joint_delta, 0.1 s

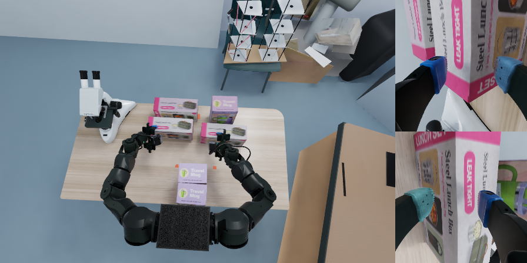R joints 37 39 -54 81 -9 26 -15, 393 -132 146, 68 25 -69, 72 -7 69, 50. L joints -42 -43 43 61 30 -28 -13, 426 186 141, 72 -27 -63, -65 3 -76, 50. Camera 53 -35 1230, 33 0 -94, 2 -100 0

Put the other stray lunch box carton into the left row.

R487590503441470462656499 L500571503538490477562500
